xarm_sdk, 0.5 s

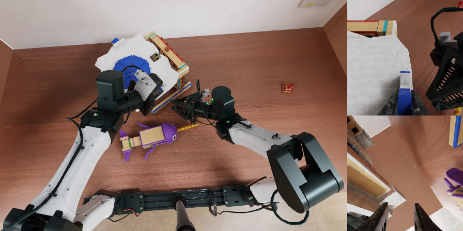R 332 13 149, 35 90 -26, -55 -3 -83, 23. L 357 62 222, 51 -71 -49, -82 -58 -1, 9. Camera 72 31 786, 32 -2 -95, -7 -100 0
right.set_servo_cartesian([332.4, 12.6, 149.0, -107.2, 29.1, -29.8])
right.set_gripper_position(206)
left.set_servo_cartesian([356.5, 62.5, 222.1, -178.9, -60.7, -55.6])
left.set_gripper_position(79)

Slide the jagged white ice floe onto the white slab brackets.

right.set_servo_cartesian([332.2, 12.6, 149.2, -107.3, 29.2, -29.8])
right.set_gripper_position(215)
left.set_servo_cartesian([372.4, 58.3, 236.8, -178.9, -60.6, -53.1])
left.set_gripper_position(0)
